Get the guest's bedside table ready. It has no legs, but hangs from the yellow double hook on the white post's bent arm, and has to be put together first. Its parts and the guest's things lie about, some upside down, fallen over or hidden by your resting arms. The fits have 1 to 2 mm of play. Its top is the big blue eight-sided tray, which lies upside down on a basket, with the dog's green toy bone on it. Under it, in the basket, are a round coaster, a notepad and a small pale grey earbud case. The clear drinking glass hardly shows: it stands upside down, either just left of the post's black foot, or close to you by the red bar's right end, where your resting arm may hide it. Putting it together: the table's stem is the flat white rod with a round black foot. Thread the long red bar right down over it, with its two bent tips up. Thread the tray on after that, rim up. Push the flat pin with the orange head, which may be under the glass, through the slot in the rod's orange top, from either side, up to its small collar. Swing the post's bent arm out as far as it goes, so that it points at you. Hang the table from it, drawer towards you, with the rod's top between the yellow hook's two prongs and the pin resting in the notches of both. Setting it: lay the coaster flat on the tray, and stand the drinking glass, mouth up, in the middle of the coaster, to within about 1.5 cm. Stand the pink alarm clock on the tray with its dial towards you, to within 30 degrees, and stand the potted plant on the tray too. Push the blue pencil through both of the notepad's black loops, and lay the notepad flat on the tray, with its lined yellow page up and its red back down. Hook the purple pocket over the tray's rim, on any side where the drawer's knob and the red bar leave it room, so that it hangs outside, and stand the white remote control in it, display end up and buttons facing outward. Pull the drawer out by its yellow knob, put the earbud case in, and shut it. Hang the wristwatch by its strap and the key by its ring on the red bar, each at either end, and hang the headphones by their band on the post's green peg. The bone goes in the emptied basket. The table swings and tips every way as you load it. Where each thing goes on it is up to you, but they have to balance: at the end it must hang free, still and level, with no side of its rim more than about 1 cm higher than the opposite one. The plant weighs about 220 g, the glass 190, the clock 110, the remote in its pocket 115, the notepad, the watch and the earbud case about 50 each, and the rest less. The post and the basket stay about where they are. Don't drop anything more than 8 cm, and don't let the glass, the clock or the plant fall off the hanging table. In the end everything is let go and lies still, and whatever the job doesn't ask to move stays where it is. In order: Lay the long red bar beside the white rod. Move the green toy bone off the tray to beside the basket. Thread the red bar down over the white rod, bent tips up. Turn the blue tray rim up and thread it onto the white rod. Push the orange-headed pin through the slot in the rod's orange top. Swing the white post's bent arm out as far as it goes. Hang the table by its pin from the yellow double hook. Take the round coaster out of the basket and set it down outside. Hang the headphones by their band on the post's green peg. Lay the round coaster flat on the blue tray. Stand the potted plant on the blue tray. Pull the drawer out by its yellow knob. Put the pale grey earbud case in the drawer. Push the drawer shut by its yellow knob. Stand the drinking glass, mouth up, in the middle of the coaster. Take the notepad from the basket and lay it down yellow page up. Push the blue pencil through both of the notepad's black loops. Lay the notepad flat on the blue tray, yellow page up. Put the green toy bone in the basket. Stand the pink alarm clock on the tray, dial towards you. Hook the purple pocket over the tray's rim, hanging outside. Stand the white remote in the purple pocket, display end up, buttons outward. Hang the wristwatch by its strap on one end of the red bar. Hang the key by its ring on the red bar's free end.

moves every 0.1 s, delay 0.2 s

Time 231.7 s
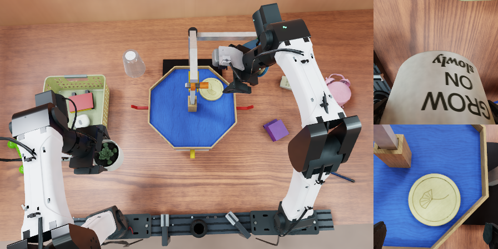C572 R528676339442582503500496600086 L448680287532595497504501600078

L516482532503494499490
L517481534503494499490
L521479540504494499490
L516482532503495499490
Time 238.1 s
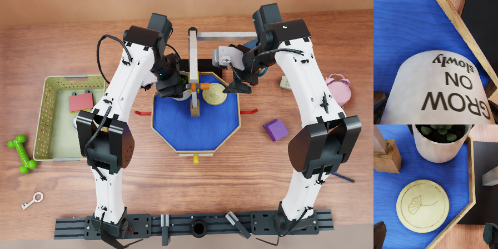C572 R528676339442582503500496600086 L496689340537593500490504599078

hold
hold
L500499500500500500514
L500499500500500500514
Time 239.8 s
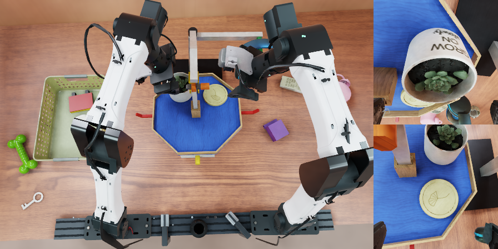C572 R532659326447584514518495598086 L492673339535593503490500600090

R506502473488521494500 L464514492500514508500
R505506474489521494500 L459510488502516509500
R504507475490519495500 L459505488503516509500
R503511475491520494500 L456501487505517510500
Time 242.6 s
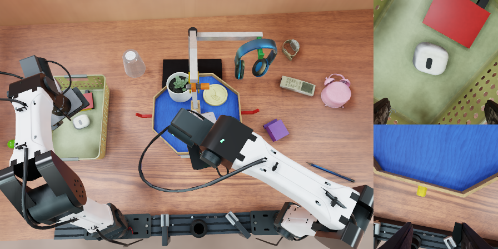C572 R513676281499599511598499518041 L412696321491598518580497559080

R493513500500512496500 L495524492494501501500
R496516502501509496500 L496520492494500500500
R498519503501506496500 L497516493495500500500
R499521502500505495500 L497516493495500500500
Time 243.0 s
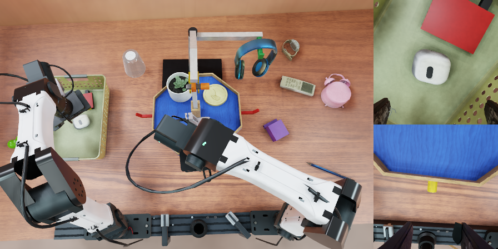C572 R510677280502600509600498505041 L411699322490598518582497557080

R501523502500504494500 L497515493495500500500
R502525501499503494500 L497516493495500500500
R502525501499502494500 L497513493496500500500
R502524500499502494500 L498508495
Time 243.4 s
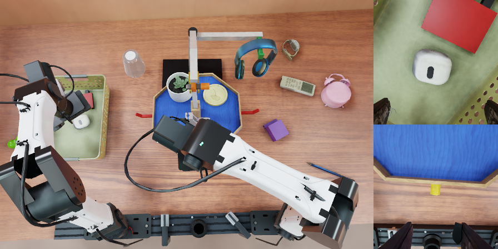C572 R508679280501600510600499502041 L411701321491598516582498557080

R502522500500502494500 L498502498
R503519500500502494500
R503517500500501494500
R504517501500501494500
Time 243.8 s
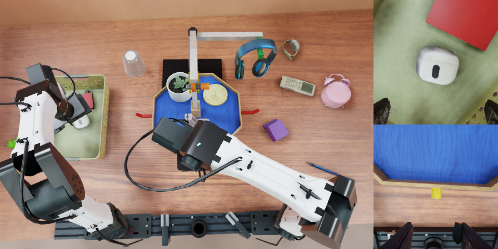C572 R508681280502600509600498501041 L410703320490599514582500557080

R504517501500501494500
R504517501500501494500
R503513501500501495500
R502507501
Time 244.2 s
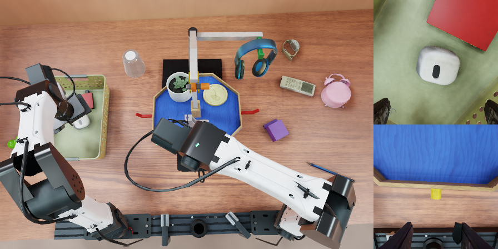C572 R509683280505600509600495500041 L410703320490599514582500557080

R501502501
hold
hold
hold
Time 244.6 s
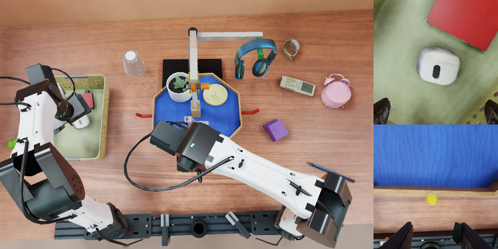C572 R509685280507599509600493500041 L410703320490599514582500557080

R499511501 L499512503500508500500
R497523502499501500500 L497524505500515501500
R499530502 L497535504499520500500
R501531502497501499500 L499538503497522499500
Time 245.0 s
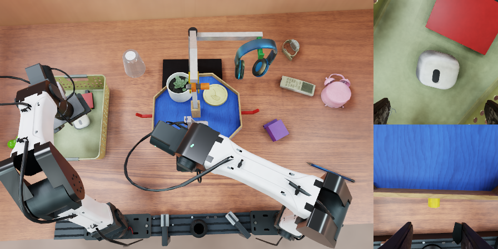C572 R508688281506599510600494499041 L409706322489598517585500553080

R503526502 L501535503498517498500
R503521501 L503532504499512498500
R502512501 L505519502500507498500
R502505501 L505509500500504497500
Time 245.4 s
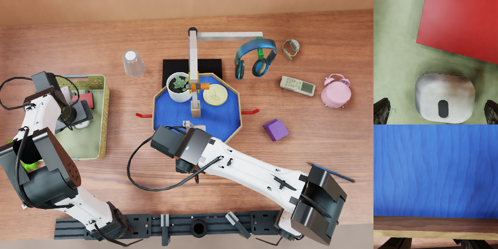C572 R508698281507599510600493499041 L406719323490598516592503538080

L504501501501503498500
L504500502501502498500
R501500501499500501460 L504500502
R501500501499500501460 L504500502
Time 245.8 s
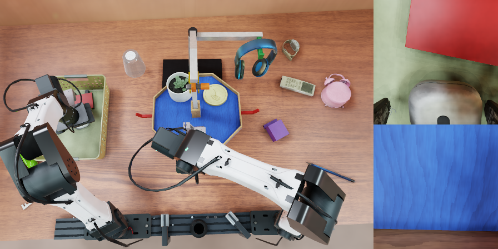C572 R508699281508599509600492499041 L407721323491598515593503536080

R501500501498500501484 L504500501
R501500500498500501487 L503500501
R501500500498500501487 L502500501
R500500499499500501487
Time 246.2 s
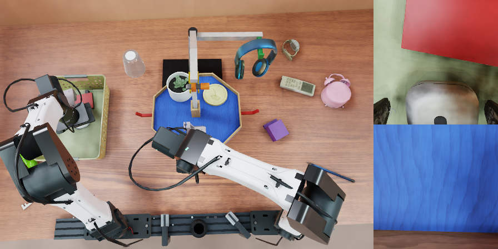C572 R508699281507599509600493499014 L407721323493598516594501535080

hold
hold
R500499489
R499498479
R499497470
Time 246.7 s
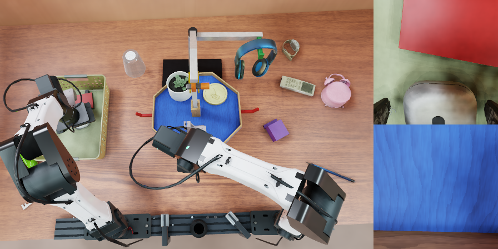C572 R509699282507599509600493500014 L408721323493598516594501535080

R498496464
R498495464
R498495468
R499495472
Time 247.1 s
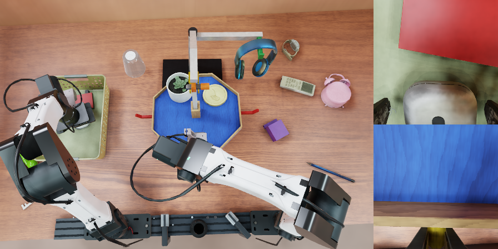C572 R508699276507599510600493500014 L408721323493598516594501535080

R500496479
R501496482
R501496482
R501496481
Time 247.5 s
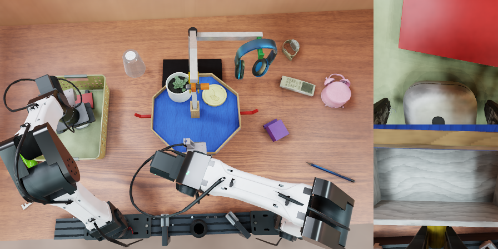C572 R508699270506599510600494499014 L408721323493598516594501535080

R501496481
R501496482
R501496482
R501496484
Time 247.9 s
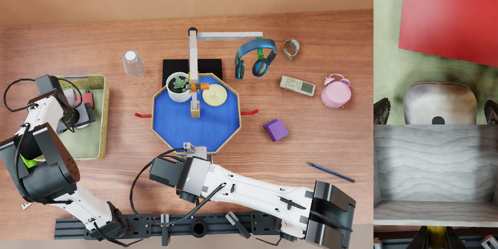C572 R508698266506599510600494499014 L408721323493598516594501535080

R501496487
R501496490
R501496491
R501496491
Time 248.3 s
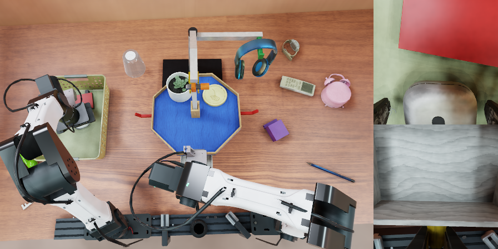C572 R508698265506599510600494499014 L408721323493598516594501535080

R501496491
R500497493
R500498496
R500499498
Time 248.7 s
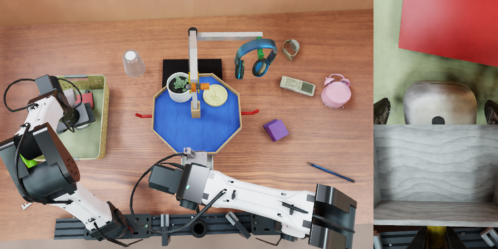C572 R508698263507599509600494499014 L408721323493598516594501535080

hold
hold
hold
R501500500500500500531
R501500500500500500531
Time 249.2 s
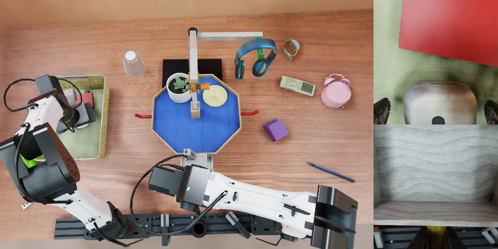C572 R508697262506599509600494499014 L408721323493598516594501535080

R500499501500500500522
R499499504
R499499504
R499499504
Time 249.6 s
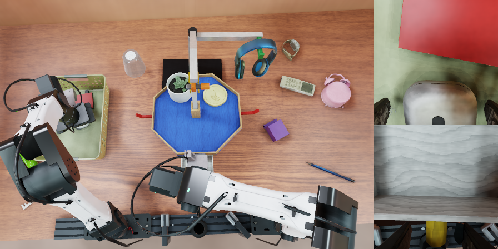C572 R508698261506600507600494499044 L408721323493598516594501535080

R499499504
R499499503
R498488502 L500499500500500500460
R498477501 L500499500500500500460
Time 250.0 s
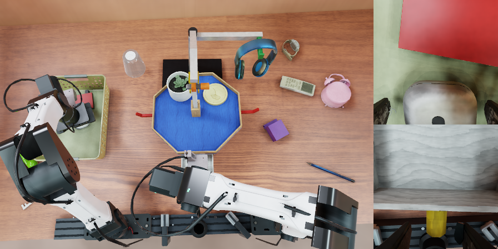C572 R508698261506600507600494499044 L408721323493598516594501535080

R494463501 L499499500500500500460
R489455501502500504500 L499499500501500500460
R490464502502500505500 L500499501501500500460
R490466501502500504500 L500492501501500500460
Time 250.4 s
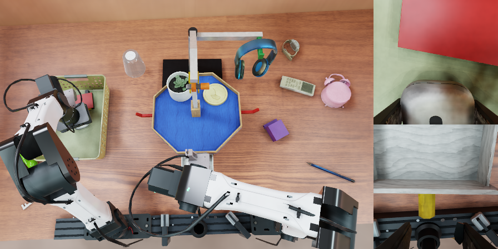C572 R510691261510599506599490499044 L408721323494599516594501535057

R493465500 L500485500
R504474507502500504500 L500472501
R516489515502500505500 L500462503
R529498519502499503500 L507453502504501502490
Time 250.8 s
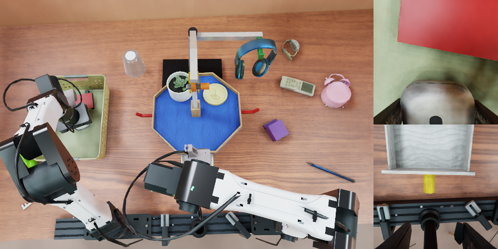C572 R509678261507600507600493499044 L408720321495599512594500535057

R535500521502499502500 L514449500506502502490
R534502521502497502500 L520449497506502502490
R522503515502496501500 L516462500505501502490
R522503515502496501500 L518465499505501502490
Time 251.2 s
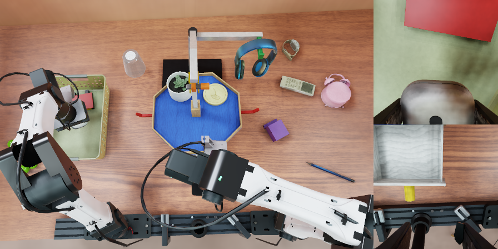C572 R520677266503600509600497496044 L412708319496599512594500533057

R525504517501496501500 L521465495504501501490
R533504520501497501500 L526460492504501501490
R523503515501496501500 L519465497505501501490
R522503513501495502500 L522469496505501501490
